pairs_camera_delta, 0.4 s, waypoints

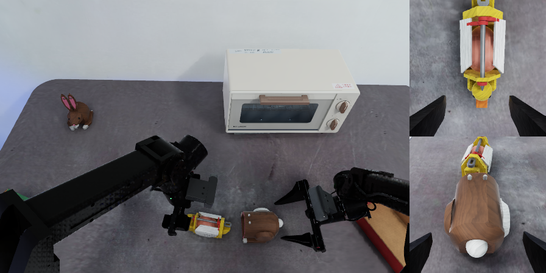R 192 208 709, -87 31 39, 0 -79 62, 87. L -42 182 699, 18 62 76, -19 78 -59, 63. Camera 739, 1 -62 -79

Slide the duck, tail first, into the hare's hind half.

R: position x=-44 y=+16 z=+20 rotation rx=+0.1 ry=+0.7 rz=+0.0 grip=+1 | L: position x=+0 y=+27 z=+26 rotation rx=-0.3 ry=-0.6 rz=+0.9 grip=-1
